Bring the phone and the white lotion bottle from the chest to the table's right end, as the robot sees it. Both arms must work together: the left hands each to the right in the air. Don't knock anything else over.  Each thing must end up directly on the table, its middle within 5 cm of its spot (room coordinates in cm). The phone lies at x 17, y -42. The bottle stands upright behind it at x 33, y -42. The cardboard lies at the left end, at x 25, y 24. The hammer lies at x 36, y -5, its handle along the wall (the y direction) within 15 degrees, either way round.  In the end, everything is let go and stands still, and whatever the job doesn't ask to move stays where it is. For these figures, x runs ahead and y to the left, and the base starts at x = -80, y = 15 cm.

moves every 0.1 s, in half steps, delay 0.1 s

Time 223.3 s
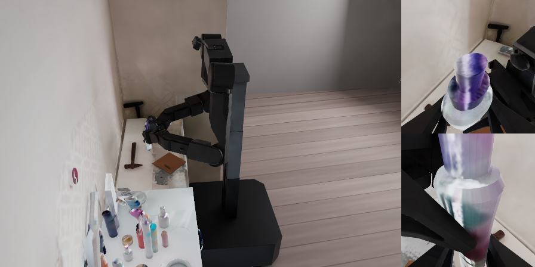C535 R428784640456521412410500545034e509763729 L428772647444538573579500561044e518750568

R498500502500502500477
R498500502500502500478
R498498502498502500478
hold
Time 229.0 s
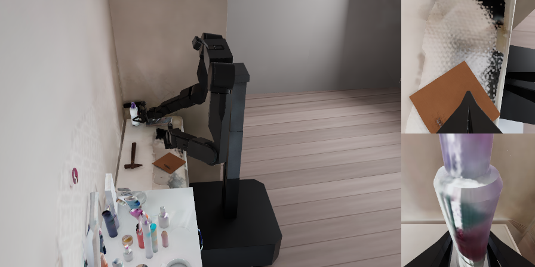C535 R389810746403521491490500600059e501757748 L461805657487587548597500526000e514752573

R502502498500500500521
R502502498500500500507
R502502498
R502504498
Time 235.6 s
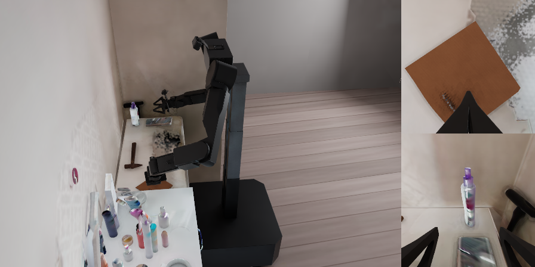C535 R424790748403521491491500600079e544754749 L443814591490591541597499526000e503727548

L498494498
hold
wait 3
L506492503500500500536
L512486505500500500536
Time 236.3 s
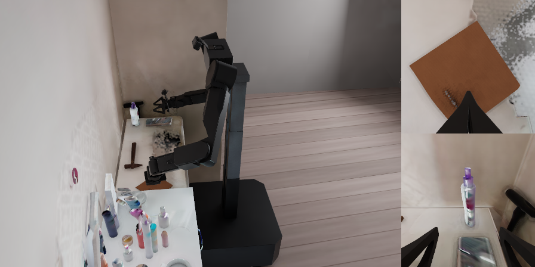C535 R424790748403521491491500600079e544754749 L443812591490590541597499526008e505726546

L525470508500500502540
L543462514500500500540
L550454519500502500530
L544450522500504500515
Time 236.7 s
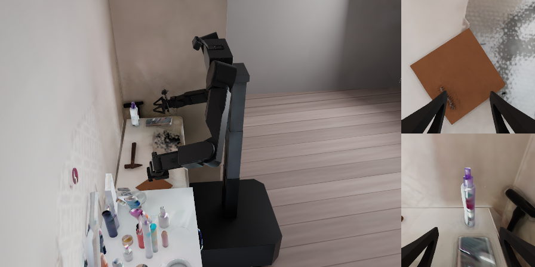C535 R424790748403521491491500600079e544754749 L449805593489591541596499527067e510724543

L532462519
L523476514
L513490507
L510500501
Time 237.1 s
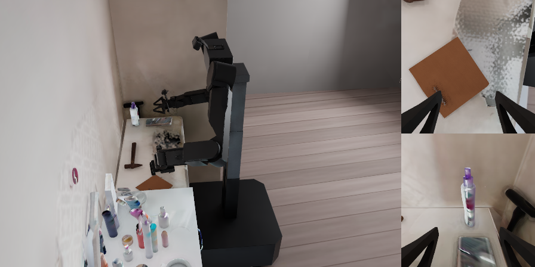C535 R424790748403521491491500600079e544754749 L453799596490590541597500525070e514721541

L506504499
L504504496
L504504498
L504504496
L504504496
L504504496
hold
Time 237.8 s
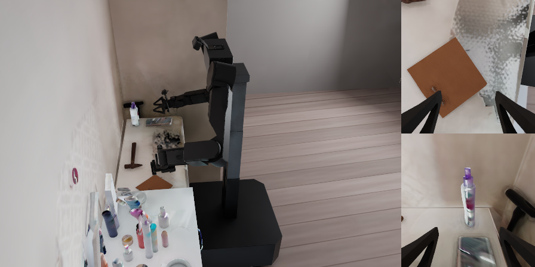C535 R424790748403521491491500600079e544754749 L453799596490590541597499525070e515721541

hold
hold
hold
hold
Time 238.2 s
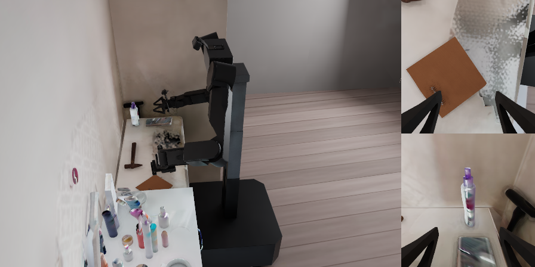C535 R424790748403521491491500600079e544754749 L454799596490591541597499525070e515721541

hold
hold
hold
hold
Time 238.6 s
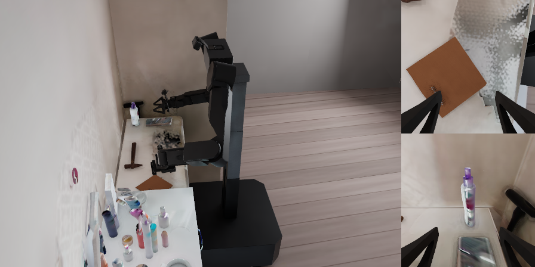C535 R424790748403521491491500600079e544754749 L454799596490591541597499525070e515721541

hold
hold
hold
hold
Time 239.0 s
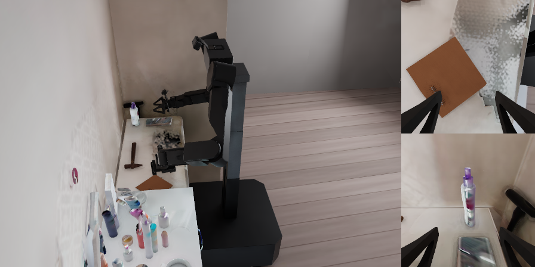C535 R424790748403521491491500600079e544754749 L454799596490591541597499525070e515721541

done
